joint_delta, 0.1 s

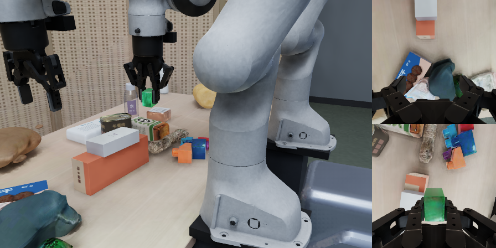R joints -10 -12 63 -139 11 133 83, 289 125 208, 3 -3 -100, -99 -12 -3, 26. L joints 3 -26 24 -151 7 124 69, 347 406 249, -1 -8 -100, -100 8 0, 85. Camera -192 812 424, 45 -83 -33, -88 -48 0

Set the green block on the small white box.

R438665554576329503668474 L530464478477555503470501
